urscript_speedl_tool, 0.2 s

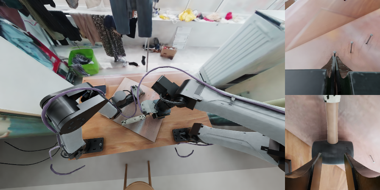R 114 469 95, -35 92 -16, -28 6 96, 36. L 34 534 237, 82 13 55, 55 4 -83, 1. Camera 565, 5 92 39, 100 -5 0

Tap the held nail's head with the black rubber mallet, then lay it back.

speedl(in_tool([-0.002, -0.014, 0.023, 0.00, -0.03, -0.07]), a=5) # right
rq_move(148) # right
speedl(in_tool([0.000, 0.000, 0.000, 0.00, 0.00, 0.00]), a=5) # left
rq_move(255) # left
